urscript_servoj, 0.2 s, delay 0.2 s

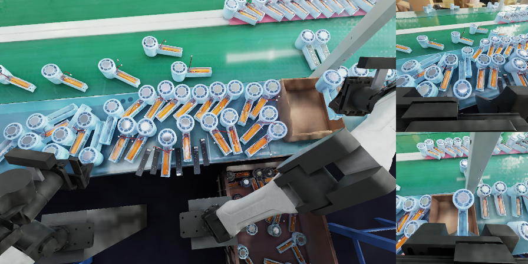R joints -61 125 114 -53 -33 -47, 297 -634 125, 65 -6 -76, -11 -99 -1, 23. L joints -30 31 19 -25 -14 -10, 199 152 83, 79 -19 -58, -23 -97 0, 74. Camera 71 -192 671, 32 -3 -95, -10 -100 0
servoj([-1.0639, 2.1733, 1.9840, -0.9291, -0.5708, -0.8207]) # right
rq_move(177) # right
servoj([-0.5272, 0.5353, 0.3293, -0.4336, -0.2407, -0.1759]) # left
rq_move(0) # left

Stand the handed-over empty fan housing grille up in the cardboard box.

servoj([-1.0645, 2.1508, 1.8716, -0.8351, -0.5758, -0.8238]) # right
rq_move(255) # right
servoj([-0.5227, 0.6363, 0.3016, -0.3148, -0.2332, -0.1711]) # left
rq_move(1) # left
